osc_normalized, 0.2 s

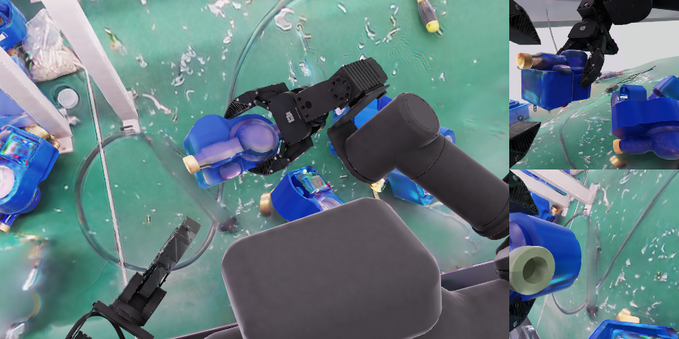R 350 9 180, 3 69 -73, -95 -20 -24, 85. L 239 115 210, 69 -70 -18, 4 28 -96, 90. Camera 68 56 1176, 23 -6 -97, -24 -97 0

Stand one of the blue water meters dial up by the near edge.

[-0.034, 0.021, 0.011, 0.037, 0.069, 0.052, 0.18, 0.017, -0.047, -0.018, 0.006, -0.004, -0.015, -0.66]
